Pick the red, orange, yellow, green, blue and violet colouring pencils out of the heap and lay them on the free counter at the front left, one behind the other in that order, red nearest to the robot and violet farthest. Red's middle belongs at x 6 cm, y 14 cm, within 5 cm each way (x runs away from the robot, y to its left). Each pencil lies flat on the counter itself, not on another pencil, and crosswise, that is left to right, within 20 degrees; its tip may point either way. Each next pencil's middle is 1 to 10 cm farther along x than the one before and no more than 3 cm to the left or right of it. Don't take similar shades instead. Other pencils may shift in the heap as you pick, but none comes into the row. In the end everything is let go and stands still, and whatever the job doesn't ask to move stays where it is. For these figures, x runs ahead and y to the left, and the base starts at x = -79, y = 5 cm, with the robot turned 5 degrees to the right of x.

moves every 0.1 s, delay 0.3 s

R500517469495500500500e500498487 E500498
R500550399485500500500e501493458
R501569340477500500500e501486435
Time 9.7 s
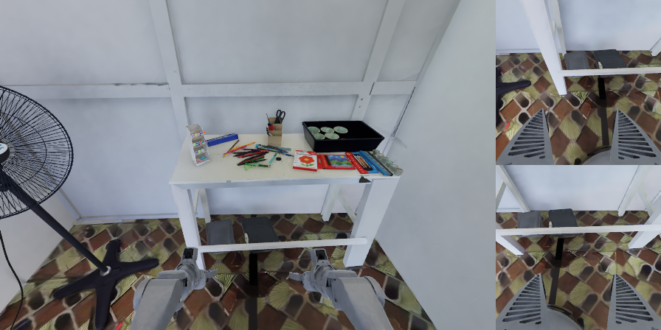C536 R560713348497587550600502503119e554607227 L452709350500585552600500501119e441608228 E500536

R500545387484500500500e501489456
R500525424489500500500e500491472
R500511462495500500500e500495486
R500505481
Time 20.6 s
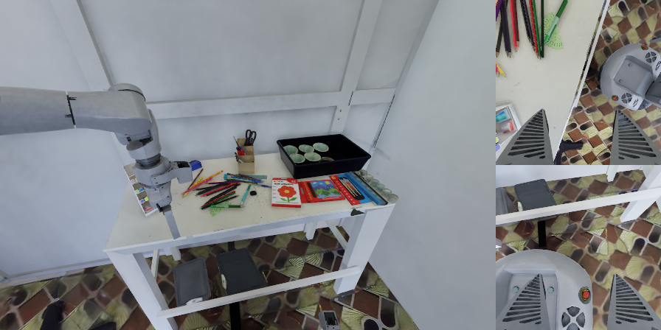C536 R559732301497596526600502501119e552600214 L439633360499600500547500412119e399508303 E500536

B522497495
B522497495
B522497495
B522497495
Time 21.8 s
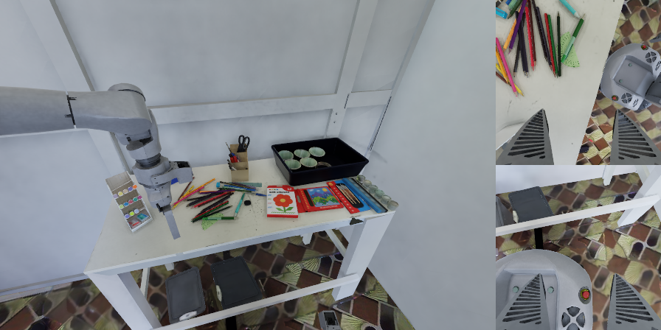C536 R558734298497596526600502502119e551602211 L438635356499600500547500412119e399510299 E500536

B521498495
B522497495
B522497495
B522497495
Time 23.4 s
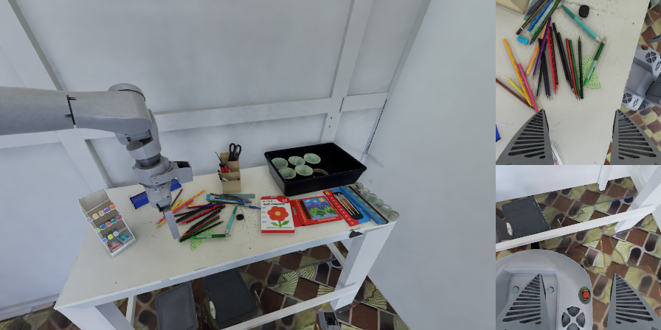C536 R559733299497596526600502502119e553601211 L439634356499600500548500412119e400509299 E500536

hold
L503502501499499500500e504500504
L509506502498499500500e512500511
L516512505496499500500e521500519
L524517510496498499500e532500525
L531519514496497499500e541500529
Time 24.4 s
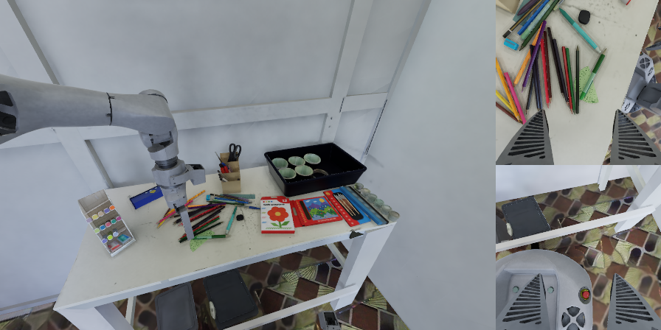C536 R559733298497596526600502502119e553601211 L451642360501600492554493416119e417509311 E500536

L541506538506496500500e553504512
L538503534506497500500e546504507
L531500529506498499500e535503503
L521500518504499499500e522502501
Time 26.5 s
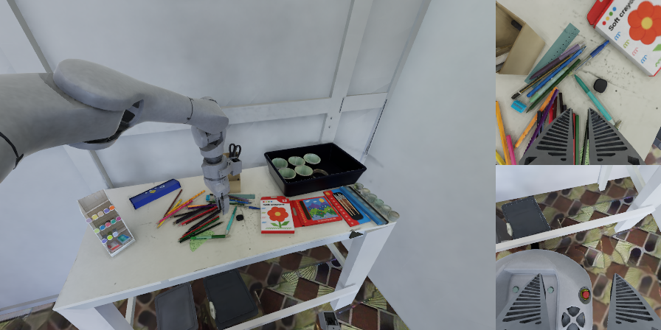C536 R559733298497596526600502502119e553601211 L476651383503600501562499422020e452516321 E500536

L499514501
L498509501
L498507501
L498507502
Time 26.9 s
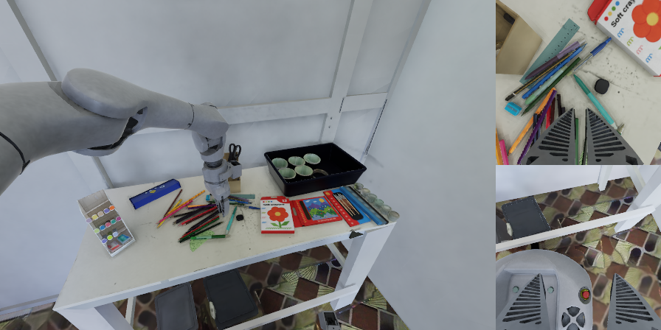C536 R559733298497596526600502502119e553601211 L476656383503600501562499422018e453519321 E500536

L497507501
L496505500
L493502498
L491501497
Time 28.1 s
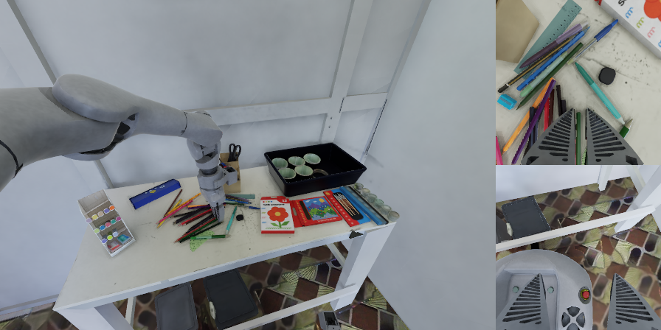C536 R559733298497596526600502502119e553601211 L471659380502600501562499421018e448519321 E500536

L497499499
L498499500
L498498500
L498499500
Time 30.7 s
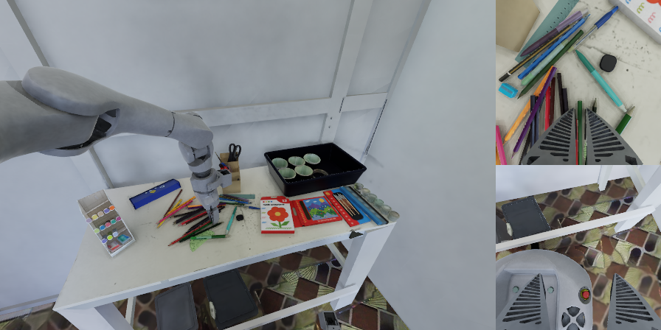C536 R559733298497596526600502502119e553601211 L467659377502600502560500420013e442517320 E500536

L499501499500500500495
L500501500500500500495
L500501500500500500495
L500501500500500500496
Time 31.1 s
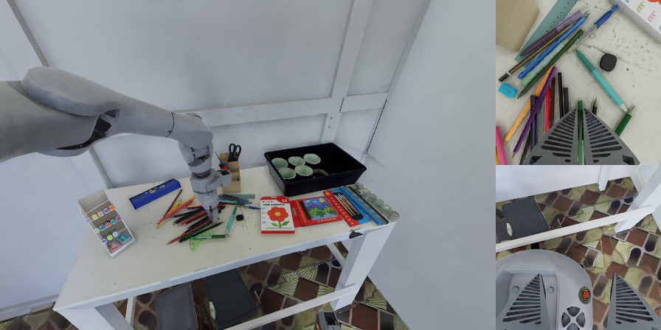C536 R559733298497596526600502502119e553601211 L467660377502600502560500420005e442517320 E500536

L500500499500500500507
L501499500
L501497500
L504497503
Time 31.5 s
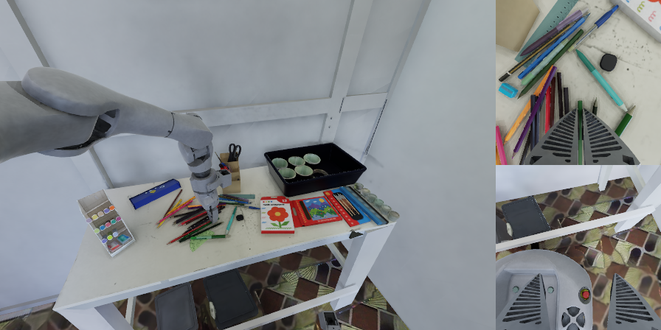C536 R559733298497596526600502502119e553601211 L467660377502600502560500420005e442517320 E500536

L508497505
L506498504
L505498503
L505497504
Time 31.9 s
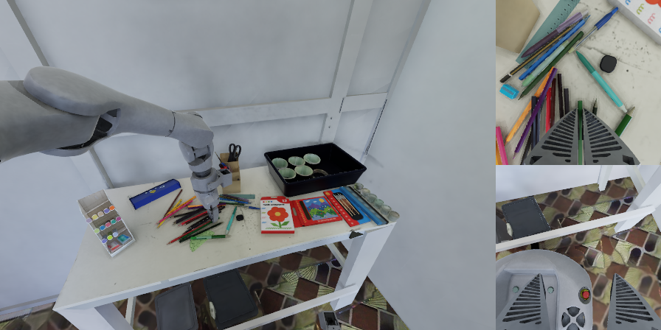C536 R559733298497596526600502502119e553601211 L468659379503600502560500420005e443517321 E500536

L505497504
L504495503
L503492502
L502488502
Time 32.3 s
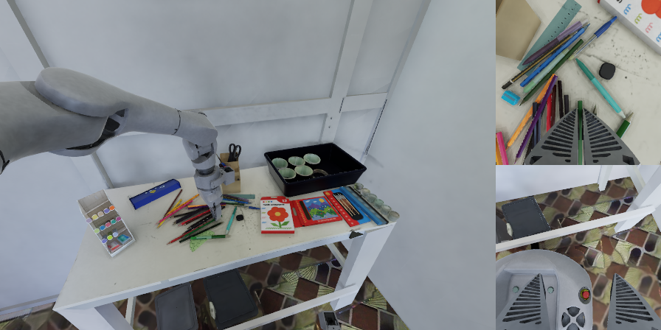C536 R559733298497596526600502502119e553601211 L470658380503600502560500420005e445517321 E500536

L501486502
L501486501
L501486500
L501490500
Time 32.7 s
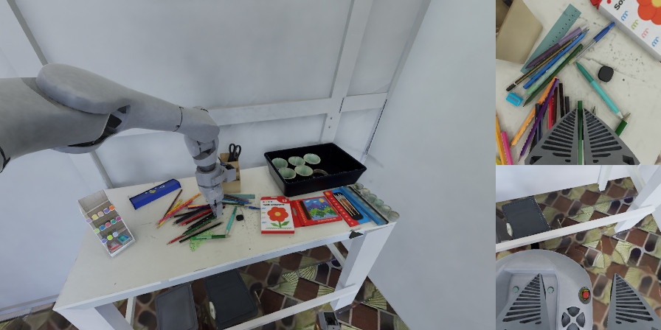C536 R559733298497596526600502502119e553601211 L471654380502600502560500420005e446515321 E500536

L502495500
L502498499
L501499499
L502499499
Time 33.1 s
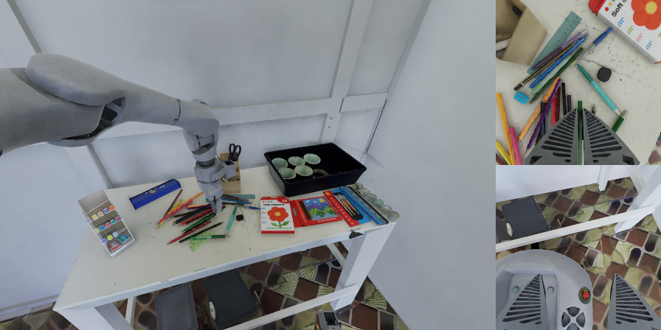C536 R559733298497596526600502502119e553601211 L470651381502600502560501420005e445513320 E500536

L502499499
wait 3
L494499500500501501500e499499500
L479498499500503502500e490494498
L458497497501506504500e478488496
L445495492502508505500e467482492
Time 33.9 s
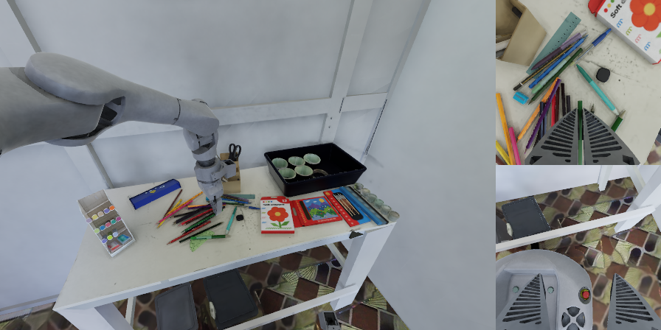C536 R559733298497596526600502502119e553601211 L471651380502600501560500420005e443512320 E500536

L440494483501510504500e459479487
L443495472499511502500e454479483
L454496460497511499500e452480478
L468498451497511496500e453482475
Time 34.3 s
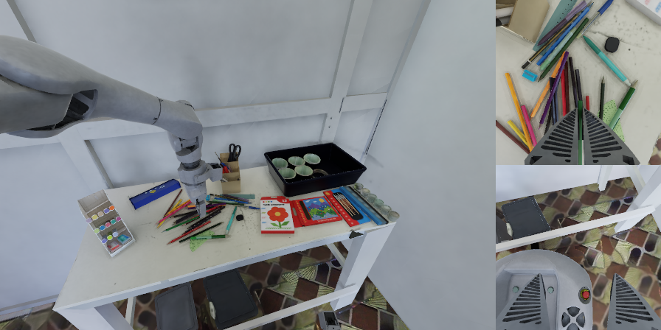C536 R559733298497596526600502502119e553601211 L450650375495600502550504414005e433507316 E500536

L483499448496511494500e458485473
L497498452497510493500e465490475
L504499461498508494500e473493480
L506499477499505495500e484497487
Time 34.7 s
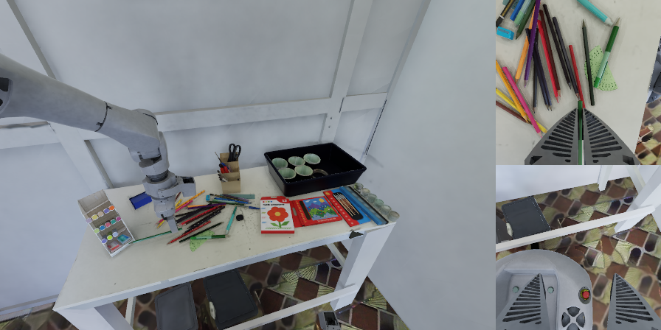C536 R559733298497596526600502502119e553601211 L435650354499600496535497407005e416500308 E500536

L503499492499502498500e493499495
hold
hold
L497501500
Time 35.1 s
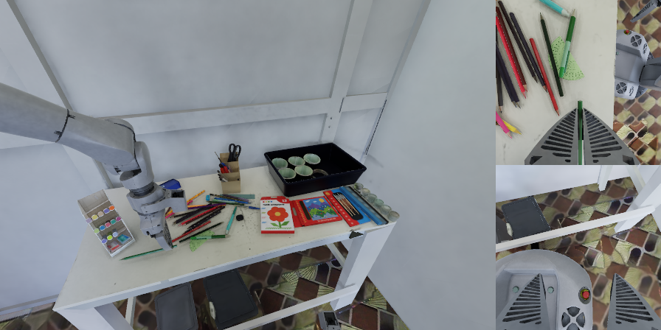C536 R559733298497596526600502502119e553601211 L437650343505600494528493404005e408498302 E500536

L498501501
hold
hold
hold
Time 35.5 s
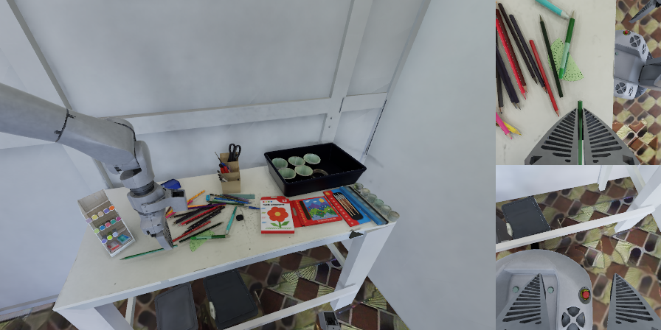C536 R559733298497596526600502502119e553601211 L436650344504600494528493404005e408498302 E500536

hold
L500504500501500500490
L500509500
L500511499
L501511500
L501511501
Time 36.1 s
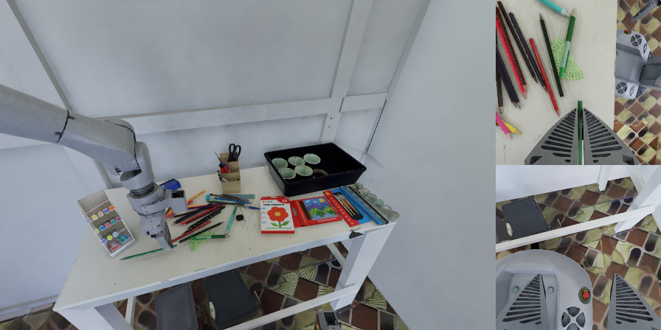C536 R559733298497596526600502502119e553601211 L436652343504600494528493404005e408499303 E500536

L501510502
L502507502
L502507501
L501507501
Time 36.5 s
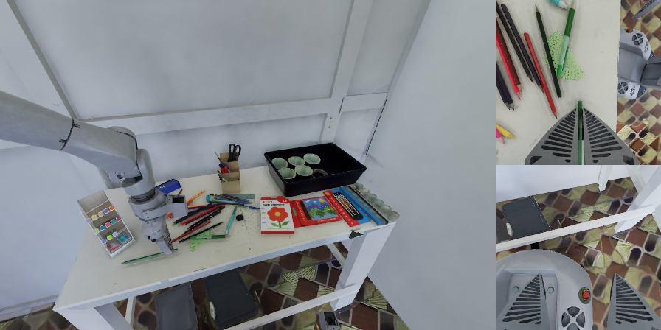C536 R559733298497596526600502502119e553601211 L436656343504600494528493404005e408502304 E500536

L501505501
L502503502
L502502502
L502501502500500499514
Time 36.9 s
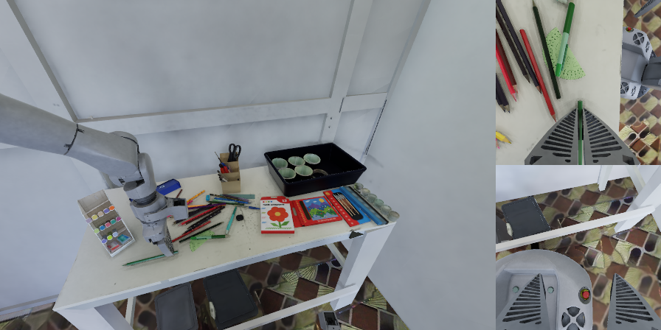C536 R559733298497596526600502502119e553601211 L436658343504600494528493404005e408504305 E500536

L501500502500500499510
L501500501500500500507
hold
hold
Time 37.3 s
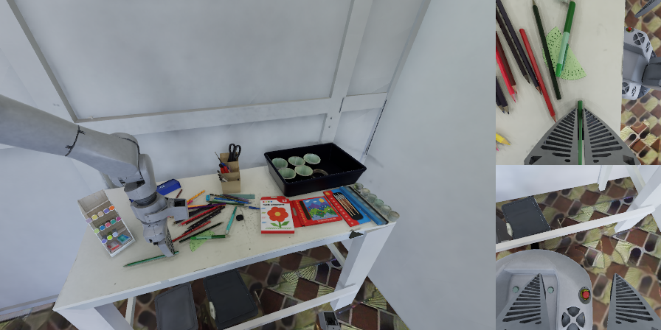C536 R559733298497596526600502502119e553601211 L436659343504600494528493404014e409504305 E500536

hold
L501495500
L500489500
L500485500
L500484500
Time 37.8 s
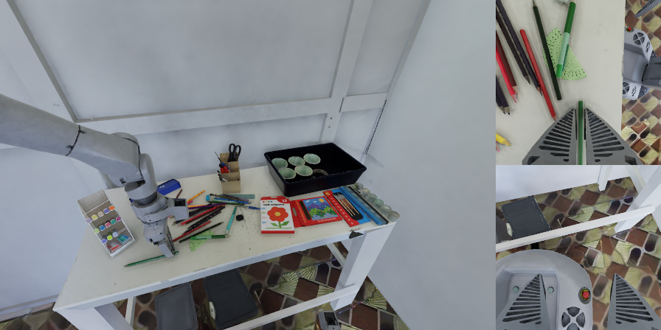C536 R559733298497596526600502502119e553601211 L436658344504600494528493404014e409504305 E500536

L500490500
L500496499
L499499498
L500500498
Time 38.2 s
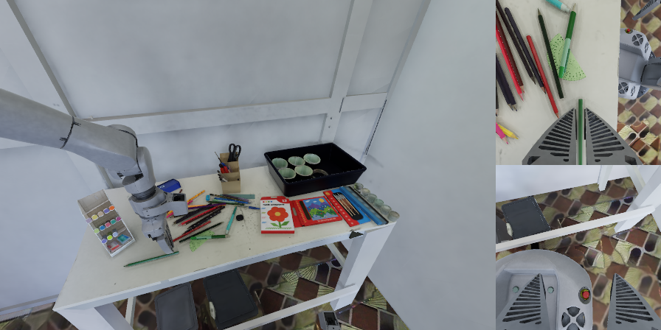C536 R559733298497596526600502502119e553601211 L436653344504600494528494404014e408501303 E500536

L500500498
hold
L497499509502494501500e498503500
L491498526504480503500e497509501
L483497531504471505500e496514502
L480500514501477505500e496513502
L487503500499490503500e498507501
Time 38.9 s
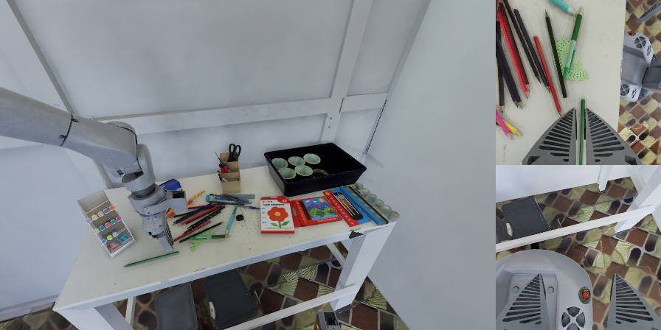C536 R559733298497596526600502502119e553601211 L436652350504600498540497409014e408502303 E500536

L495503498
hold
hold
hold
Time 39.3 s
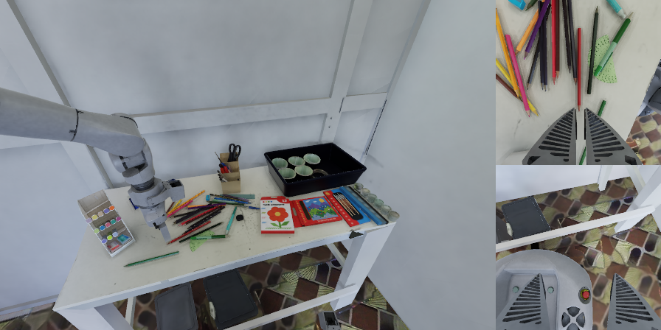C536 R559733298497596526600502502119e553601211 L431652353499600499558500418014e407505304 E500536

L504503504
L508506507
L510508507
L510508507
L507510505
L503512502
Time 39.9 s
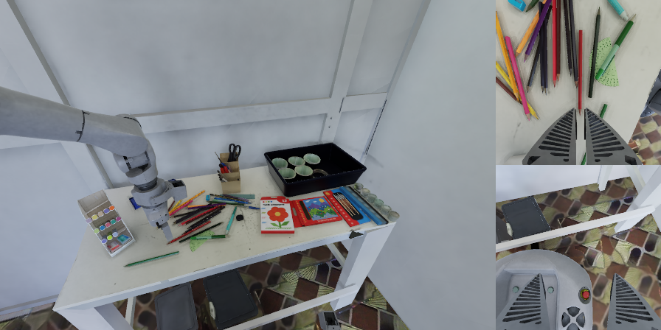C536 R559733298497596526600502502119e553601211 L433653355499600499558500419014e409506306 E500536

L502510500
L502508500
L502506501
L502505501
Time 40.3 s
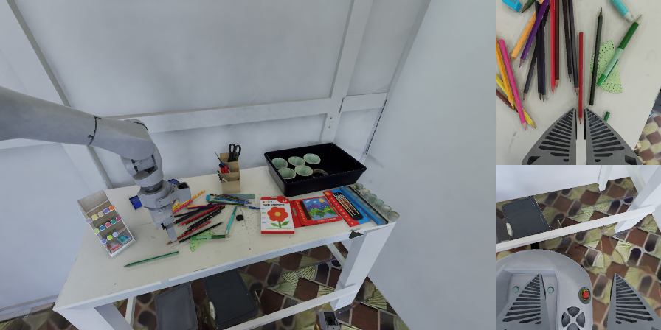C536 R559733298497596526600502502119e553601211 L434657356499600499558500419014e411509308 E500536

L502503501
L501502501
L501502502
L501502502
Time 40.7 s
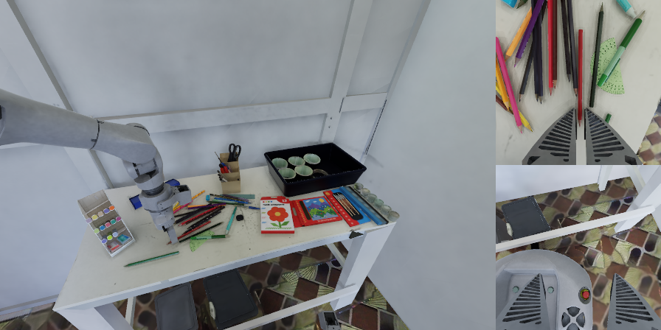C536 R559733298497596526600502502119e553601211 L434659356499600499558500419014e411510309 E500536

L502501501500500500486
L502501501500500500486
hold
hold
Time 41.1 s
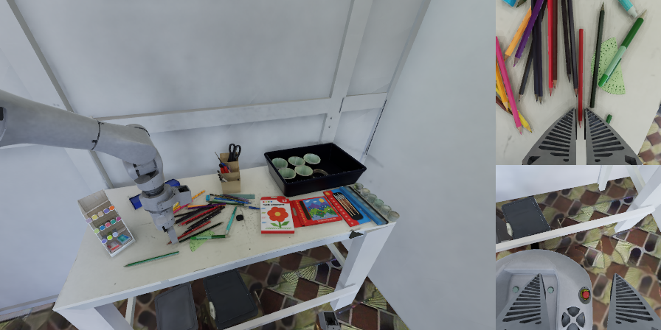C536 R559733298497596526600502502119e553601211 L434660356499600499558500419005e411510309 E500536

hold
L500495500
L500490500
L500485500
L500484499
L500490499
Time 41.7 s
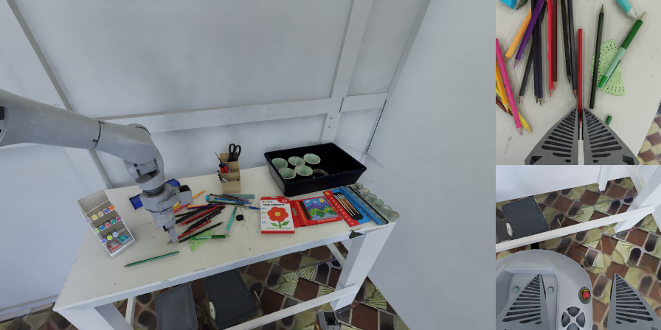C536 R559733298497596526600502502119e553601211 L434658357499600499558500419005e411510308 E500536

L499490499
L499487499
L500490500
L500496499
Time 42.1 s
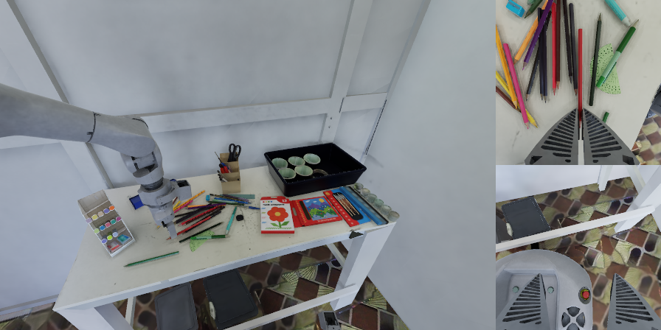C536 R559733298497596526600502502119e553601211 L434654357499600499558500419005e411507307 E500536

L500499498
hold
hold
hold
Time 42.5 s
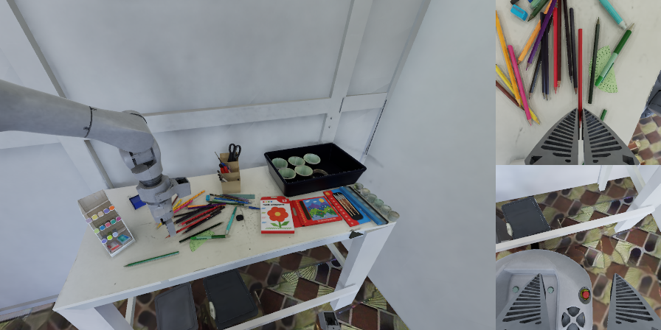C536 R559733298497596526600502502119e553601211 L435651357499600499558500419005e410505306 E500536

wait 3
L498500498e497500498
L493501495500502499496e492500494
L487502491499505498496e485501490
L484502486498507497496e480503485
L481503478497508497496e476504481
L480503471496509496496e474505477
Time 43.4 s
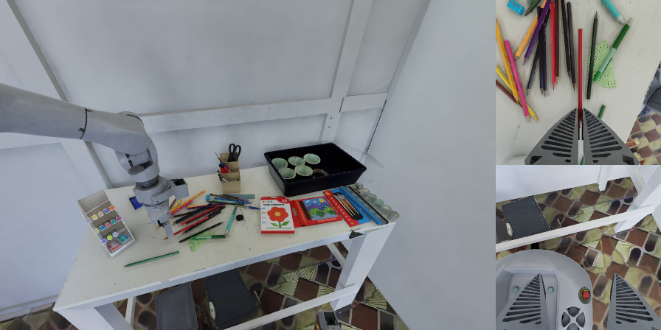C536 R559733298497596526600502502119e553601211 L432652354500600498555498417005e407506304 E500536

L481502466495510496496e473506475
L482502464495510496496e474507473
L483502462495510497496e477508473
L486501463495509498496e480508475
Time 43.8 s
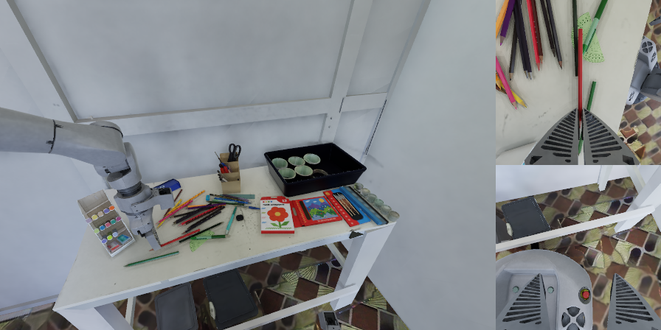C536 R559733298497596526600502502119e553601211 L423653341504599491543490410005e398508296 E500536

L489500468495508498496e484508478
L491500476496506498496e488507483
L495500486498504499496e493504489
L498500496e497502496
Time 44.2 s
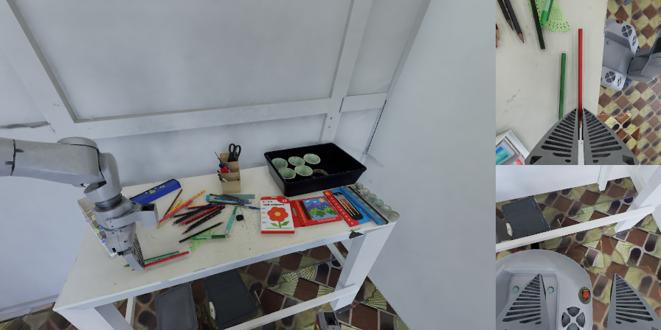C536 R559733298497596526600502502119e553601211 L417654326505598482531481407005e390510287 E500536

hold
hold
hold
hold
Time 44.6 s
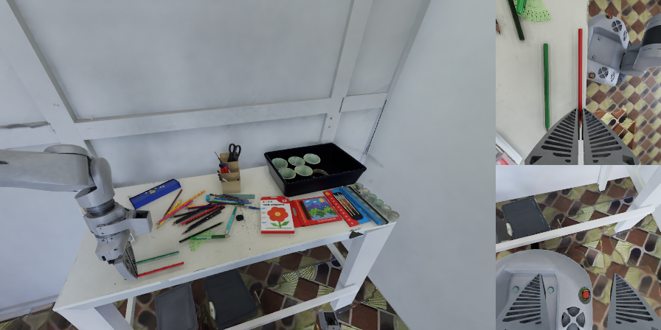C536 R559733298497596526600502502119e553601211 L416654322505598479528479406005e387512283 E500536

hold
hold
hold
L500504500
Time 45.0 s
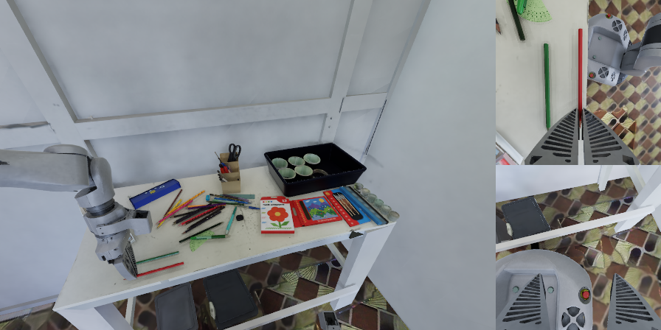C536 R559733298497596526600502502119e553601211 L415654322505598480527479406005e387512283 E500536

L501508500
L501510501
L501506500
L501506499
L502507500e505497507
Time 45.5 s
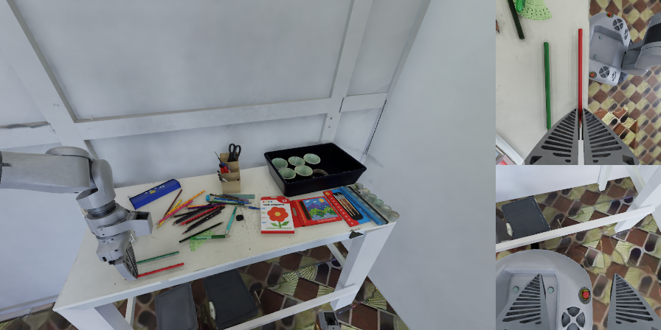C536 R559733298497596526600502502119e553601211 L415656322505598480527479406005e388513284 E500536

L502505500e505496507
L500501504
L501501502
L501501500500499500514
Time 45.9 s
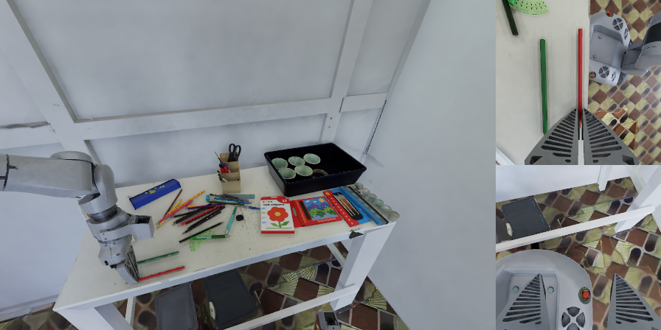C536 R559733298497596526600502502119e553601211 L415658322505598479527479406005e389513286 E500536

L501501499500499500511
L501501499500500500508
hold
hold
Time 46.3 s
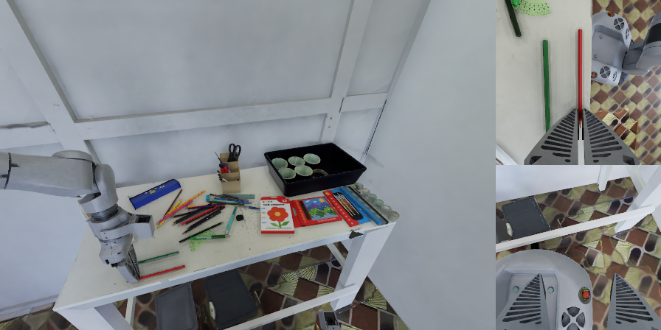C536 R559733298497596526600502502119e553601211 L415658322505598480527479406014e389512287 E500536

hold
L500495500
L500490502
L499485503
L498484502
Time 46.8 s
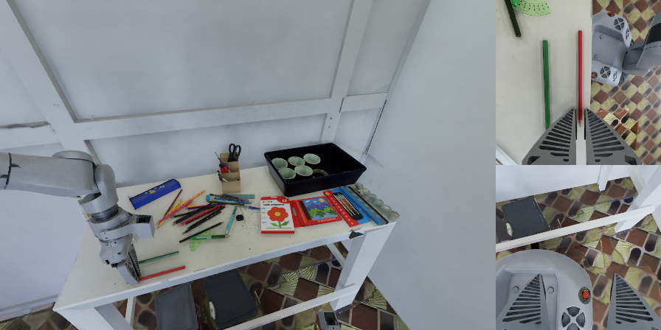C536 R559733298497596526600502502119e553601211 L416658322505598480527479406014e389512286 E500536

L498489503e502489499
L499495504e504492503
L501496507
L501498504
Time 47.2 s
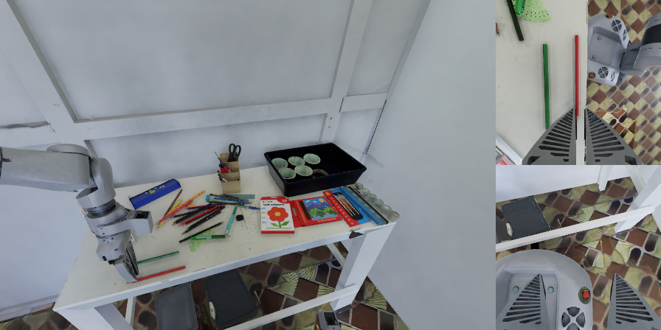C536 R559733298497596526600502502119e553601211 L415654321505598479528478406014e389510285 E500536

L501499503
L501499502
L500499502
hold
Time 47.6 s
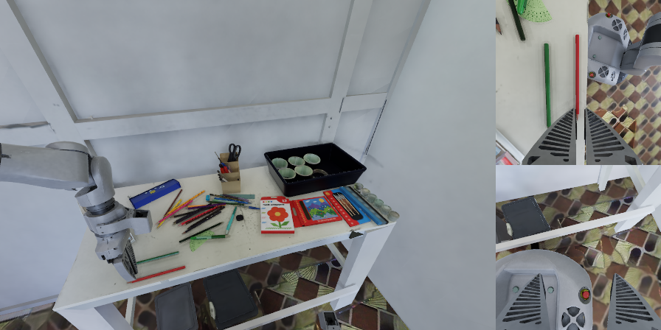C536 R559733298497596526600502502119e553601211 L415653322505598480527479406014e389508285 E500536

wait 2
L500500503e502499503
L500500511501500501500e507496510
L501500523502500502500e516493520
L503500535503501503500e525491529
L508500547505502503500e534490536
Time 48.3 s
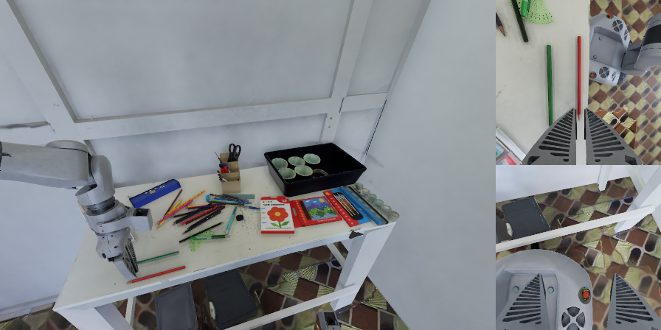C536 R559733298497596526600502502119e553601211 L415653325505598481528480406014e392507288 E500536

L517499557506502503500e543490539
L526498566508503503500e550492540
L539497572510504503500e556495537
L551496574512504501500e560497533
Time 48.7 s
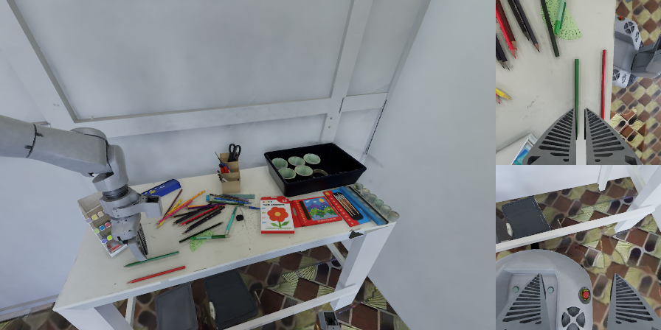C536 R559733298497596526600502502119e553601211 L419652343502599487528487405014e404504300 E500536

L561495571512504500500e561500527
L566494565512504499500e559503521
L570494556511504497500e554505515
L564495544509504497500e546506510
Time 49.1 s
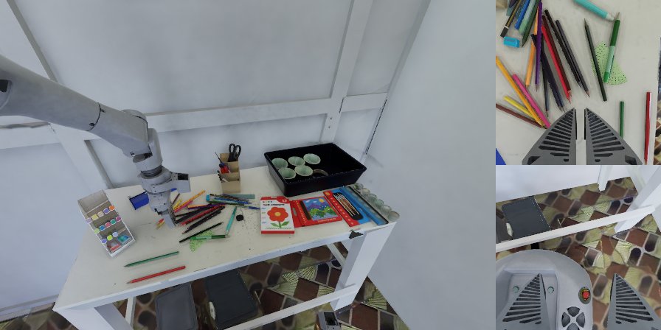C536 R559733298497596526600502502119e553601211 L438650374500600504525503403014e425502312 E500536

L551496531507504498500e536506506
L533498517504503499500e522503503
L514500505e509502501
L504502500
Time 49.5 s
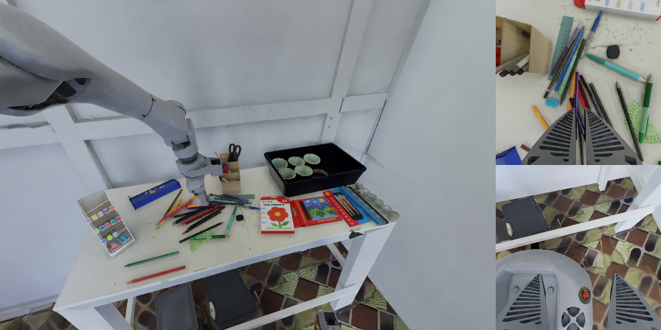C536 R559733298497596526600502502119e553601211 L463647393505598517522516404014e442503318 E500536

L500502499
L500502499
hold
hold
